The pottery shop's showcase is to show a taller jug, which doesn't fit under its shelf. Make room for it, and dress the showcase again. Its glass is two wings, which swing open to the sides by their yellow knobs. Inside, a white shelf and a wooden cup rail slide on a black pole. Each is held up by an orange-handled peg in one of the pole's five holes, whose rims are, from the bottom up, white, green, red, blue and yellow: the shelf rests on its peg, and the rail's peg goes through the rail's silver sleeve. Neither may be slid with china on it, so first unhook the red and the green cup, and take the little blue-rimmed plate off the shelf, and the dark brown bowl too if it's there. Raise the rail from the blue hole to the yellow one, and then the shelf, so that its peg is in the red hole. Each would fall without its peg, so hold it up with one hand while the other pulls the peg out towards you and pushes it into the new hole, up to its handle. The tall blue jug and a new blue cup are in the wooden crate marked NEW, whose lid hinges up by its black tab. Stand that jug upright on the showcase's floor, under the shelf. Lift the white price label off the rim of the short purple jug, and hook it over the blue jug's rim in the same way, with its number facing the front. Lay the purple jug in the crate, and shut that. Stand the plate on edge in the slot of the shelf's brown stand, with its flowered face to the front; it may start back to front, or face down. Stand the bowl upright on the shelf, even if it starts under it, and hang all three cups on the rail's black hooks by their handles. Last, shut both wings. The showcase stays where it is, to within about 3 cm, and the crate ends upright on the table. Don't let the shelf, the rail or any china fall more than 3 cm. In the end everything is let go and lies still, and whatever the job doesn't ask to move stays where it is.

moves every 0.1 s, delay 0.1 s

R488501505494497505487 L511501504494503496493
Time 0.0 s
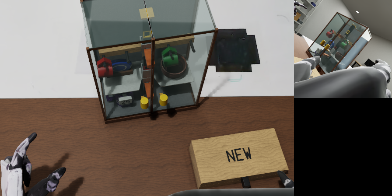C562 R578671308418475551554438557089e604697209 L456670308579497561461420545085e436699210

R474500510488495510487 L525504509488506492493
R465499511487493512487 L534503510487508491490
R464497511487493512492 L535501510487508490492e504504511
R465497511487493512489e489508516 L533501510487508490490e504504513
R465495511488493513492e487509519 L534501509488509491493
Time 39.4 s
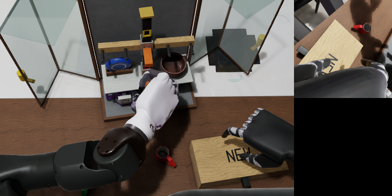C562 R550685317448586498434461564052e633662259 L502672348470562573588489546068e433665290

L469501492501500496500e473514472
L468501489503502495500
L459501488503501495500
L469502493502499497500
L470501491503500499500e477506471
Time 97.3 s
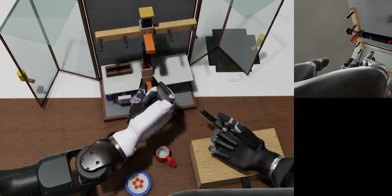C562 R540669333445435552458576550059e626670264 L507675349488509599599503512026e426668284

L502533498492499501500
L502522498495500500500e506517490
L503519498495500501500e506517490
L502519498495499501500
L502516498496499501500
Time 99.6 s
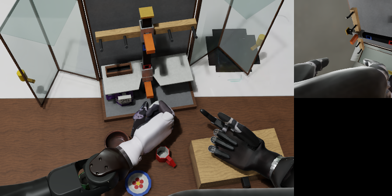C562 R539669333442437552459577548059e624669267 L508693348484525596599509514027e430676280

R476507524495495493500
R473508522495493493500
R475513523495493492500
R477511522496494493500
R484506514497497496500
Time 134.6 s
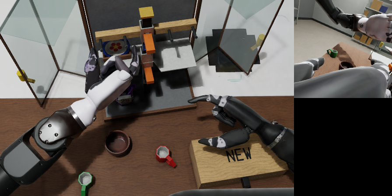C562 R530675327406513469467463587077e619672270 L485659363484485598598508518074e419670276

R494502499515497490500
R493503497514496489500
R495499498509497493500
R497497499503498498500
hold
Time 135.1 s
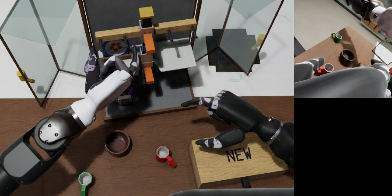C562 R528677327410530470458453578077e618672272 L485659363484485598598508518074e419670276

hold
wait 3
R497501499507499495500
R494504498513498490500
R493502498515498488500
R493502499516499488500
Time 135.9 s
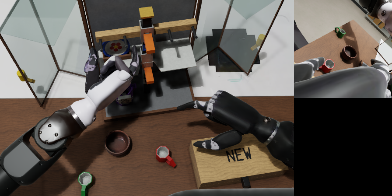C562 R526679325415545473450448569077e618671274 L485659363484485598598508518074e419670276

R491501499516498489500
R492502499515499488500
R491502499515499488500
R490503497515499488500
R490505497515499487500e498490510
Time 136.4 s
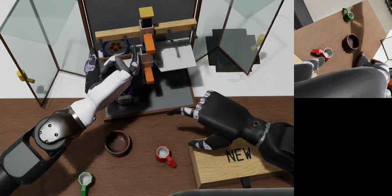C562 R522682325428569489437443553077e617668277 L485659363484485598598508518074e419670276

R489505496515499488500e497491511
R488503497515499488500
R488503497515500488500
R487505496515500487500
R485505495514500488500
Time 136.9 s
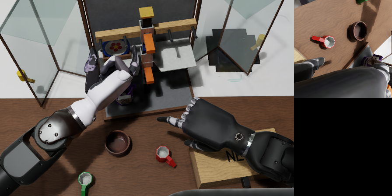C562 R518686325447584512424447537077e614666281 L485659363484485598598508518074e419670276

R484505496514500489500
R484506495515500489500
R484507495515500488500e479515504
R483508495514500489500e477518502
R481508494513500490500
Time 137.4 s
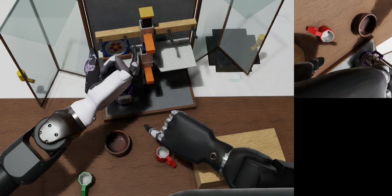C562 R512689325466586538414456524077e606669285 L485659363484485598598508518074e419670276

R482510493514500489500
R481510494514500488500
R480509495514500488500
R479509495514499489500e473513502
R479512495514498488500e473514500
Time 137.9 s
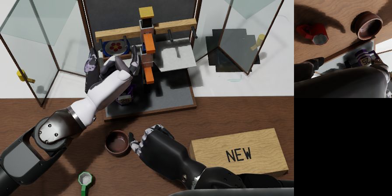C562 R504694324485577562406470514077e594674287 L485659363484485598598508518074e419670276

R479515496513499488500
R479516495513499488500
R478515496513499489500
R480513496511498490500
R484511497508499492500
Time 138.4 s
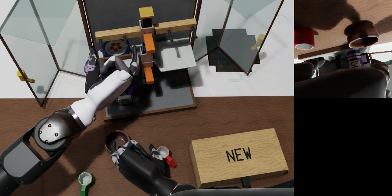C562 R496701323497561579401487507077e582679287 L485659363484485598598508518074e419670276

R488508499507499494500
R490507499506499495500
R492506499505499495500
R493505499504499496500
R493504500504499497500
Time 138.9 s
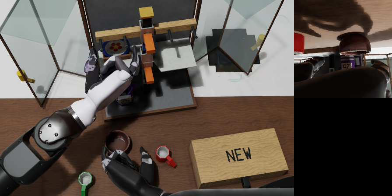C562 R491704323501553585400495504077e576680287 L485659363484485598598508518074e419670276

R494504500504499497500
R493504499504499496500
R495502499
R498500500
hold
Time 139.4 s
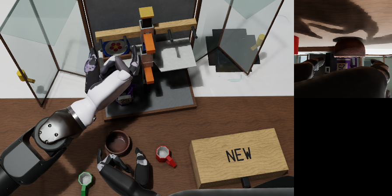C562 R489706323502549587400500502077e573680287 L485659363484485598598508518074e419670276

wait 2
R499504507
R498506511
R497506511
R497503506
R498502505
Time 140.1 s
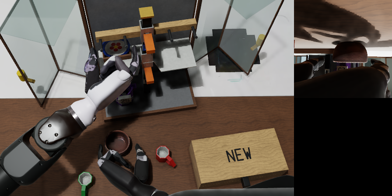C562 R489708327503548588400501503077e572680288 L485659363484485598598508518074e419670276

R497502506
R497502507
R497502507
R497502506499500502500
R497502505
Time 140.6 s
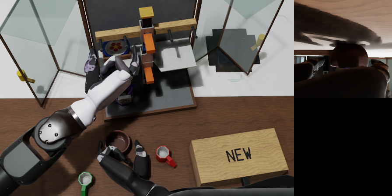C562 R488710330503548588400501503077e572680288 L485659363484485598598508518075e419670276

R498501503
hold
R498500499499500501462
R498500499499500501462
R499500500500500501484
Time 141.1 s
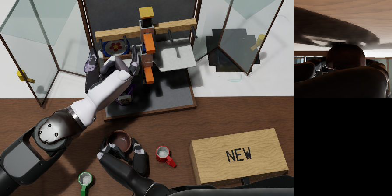C562 R488710330503549587400500503062e571680288 L485659363484485598598508518075e419670276

R499500500500500500484
R499500500500500500484
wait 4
R500488500
R500477501
R512465509501496501490
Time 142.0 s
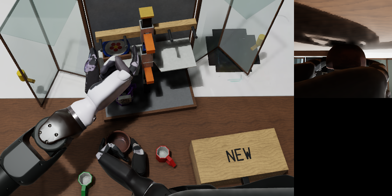C562 R487707329502550587400500503062e574677289 L485659363484485598598508518075e419670276

R524460517501492500490
R538459527502490499490
R542458530503488499490
R543458530503489499490
R544457530503490500490
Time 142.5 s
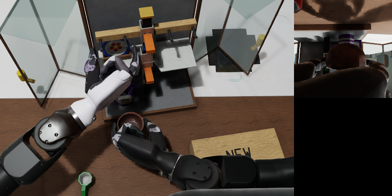C562 R500690338484551584402499482062e591661296 L485659363484485598598508518075e419670276

R544456529502490500490
R545457530502491499490
R545457531503492499490
R543458531503492499490
R533468531503495499490
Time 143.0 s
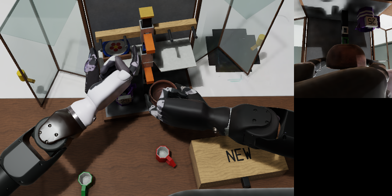C562 R517671349465551579408498460062e607643296 L485659363484485598598508518075e419670276

R522477532503498499490
R510490528
R500496524
R496499513
R496499511
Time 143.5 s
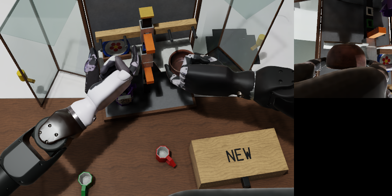C562 R523666361465549580409501460062e608637297 L485659363484485598598508518075e419670276

R497499512
R498499513
R497499508
R498500506
R498501506
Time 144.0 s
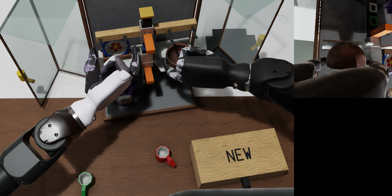C562 R522667366465550579409500459062e604638299 L485659363484485598598508518075e419670276

R498501507
R499502507
R499502507
R499501505
R499501502
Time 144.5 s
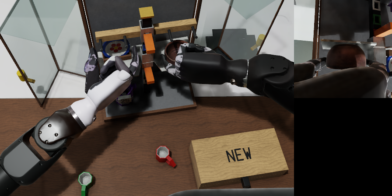C562 R522668369465549579409500460062e602639300 L485659363484485598598508518075e419670276

hold
R500501500500500500527
R500501500500500500527
R500501500500500500516
R500500500500500500505
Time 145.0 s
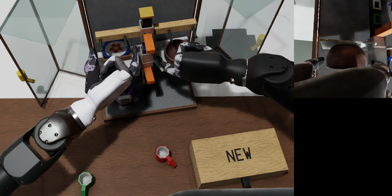C562 R522668369465549580409500460079e602639300 L485659363484485598598508518075e419670276

hold
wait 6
R504498494 L506508489494499497500
R509496488 L511517478488498494500
R508497489 L512516478489500495500
R513497490 L513518478488500494500
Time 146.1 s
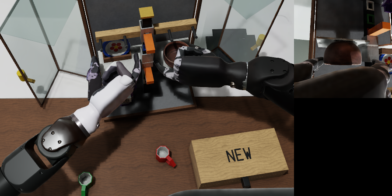C562 R522666365463549579410500457079e604638299 L487663357481497598598505519075e419673274

R513496487 L514521476485498493500
R510498490 L513514482490499495500
R507500498 L513514483489500495500
R504502501 L512519481485498493500e504504499
R502501501 L516520478483498492500e505504501
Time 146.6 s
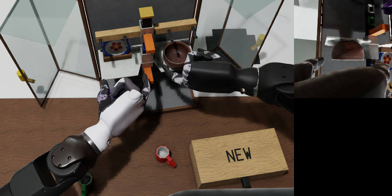C562 R525665362463548579409500458079e609637297 L491671349477522595597499524075e422677272

R502501501 L517520478483499492500
R502501501 L517517481484499492496
L515519483483499492500
L514518485483498492500e506499507
L512515486483498492500e504496509
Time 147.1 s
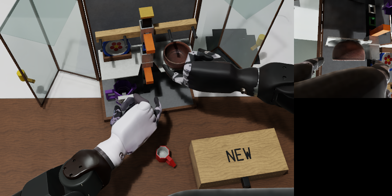C562 R525665362464549579409500459079e609637297 L498682340479554581595492529075e425680272

L512513487484499493495
L511512489484498492495
L511513490483498492495
L510511491484497492500e507501505
L508511493484497492500
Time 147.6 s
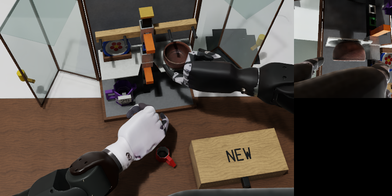C562 R526666362464549579409500459079e609637297 L502690333486579560593489535069e428681274

L508510493484497492500
L507511494483497492495
L507510495483497492495
L506510496483497493500
L506509496483497492500
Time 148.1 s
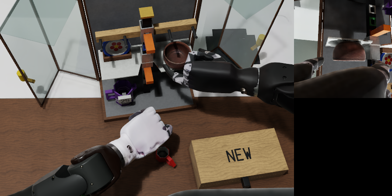C562 R526666362464549579409500459079e609637297 L506696328497595532590489542064e431681275

L505507497483496492495
L504508497483496493495
L505507497483496493500
L505507498484496493500
L504504500491498495500
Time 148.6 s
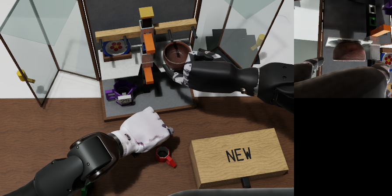C562 R526666362464549579409500459079e609637297 L509700326509600502586491550059e433682276

L503504500491498496500
L504504498488498495500
L503504499489497495500
L504504500488497495500
L505505498486497494500
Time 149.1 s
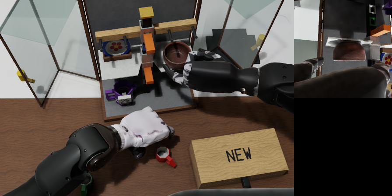C562 R526666362464549579409500459079e609637297 L510702324518597484584494554059e435683276

L504504500489497495500
L502502501496499497500
hold
hold
hold
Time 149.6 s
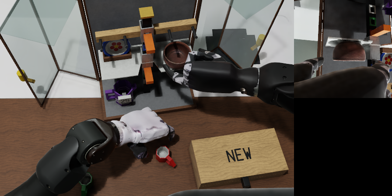C562 R526666362464549579409500459079e609637297 L511703324522594476583495556059e436684276

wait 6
L503506499499499500500
L505511498499498500500
L505513497499498501500
L503509498
L503508498500499500500
L502508498500498500500
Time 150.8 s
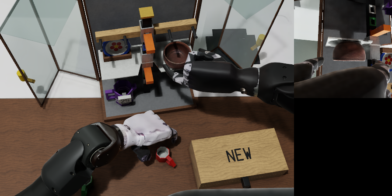C562 R526666362464549579409500459079e609637297 L513706324524594476581494558059e438686275

L502510497
L503509498
L503508498500499501500
L502508498
L502505498
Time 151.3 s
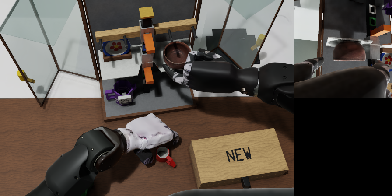C562 R526666362464549579409500459079e609637297 L514709323524594476580495559059e439688273

L500503499
L500502500500499501460
L499502500500499501460
L500501500500500500486
L500501500500500500491
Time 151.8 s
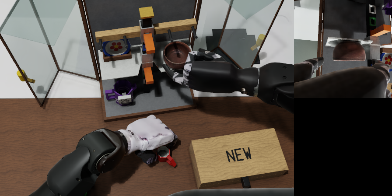C562 R526666362464549579409500459079e609637297 L514710323524594476580495560030e440688273

L499501500500499501491
L499501500500500500491
hold
hold
hold
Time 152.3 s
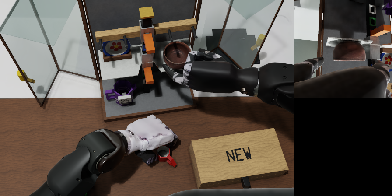C562 R526666362464549579409500459079e609637297 L514710323524594476580495560030e440688273

hold
L500488500
L501476500
L500479503502499491490
L497487508505498483490
L490499505503497481490
L487506503500496481490
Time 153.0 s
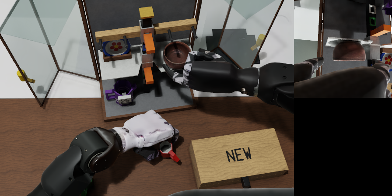C562 R526666362464549579409500459080e609637297 L515703324541589480577478559030e438689270

L487504503499496481490
L487501503498496481490
L486497504497495481490
L485495504496495481490
L485493504495495481490e487498491
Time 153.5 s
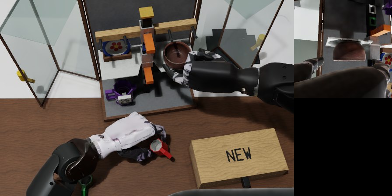C562 R526666362464549579409500459080e609637297 L510702325570569480562455564030e435693260

L485491505494494482490e486496493
L483490505494495484490
L485486505493495483490
L484483506492494483490
L484480508492494483490
